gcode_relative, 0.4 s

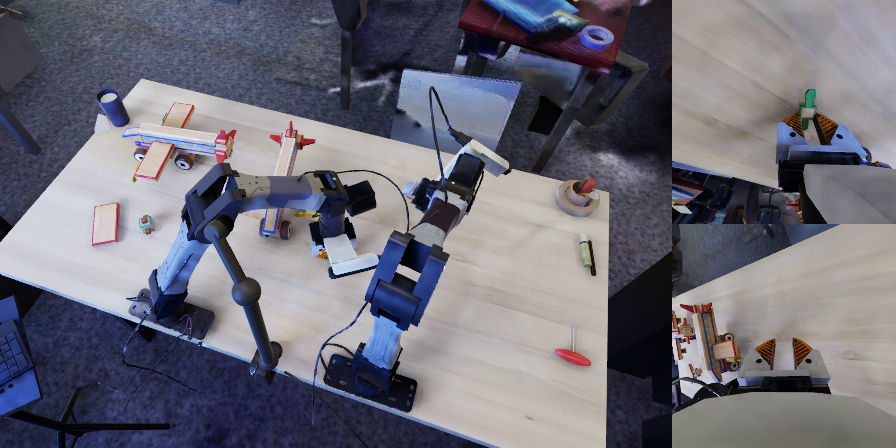R 422 -239 135, 51 36 -78, -1 -90 -43, 35. L 278 -66 29, 2 -3 -100, -53 85 -3, 30. Camera -246 -248 1037, 51 17 -85, 32 -95 0

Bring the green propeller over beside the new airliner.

T1 G91 G1 X0.0 Y0.0 Z0.0 A0.0 B0.0 C0.0 S35.3
T2 G91 G1 X0.4 Y0.7 Z-0.1 A0.0 B-0.1 C-0.2 S0.0
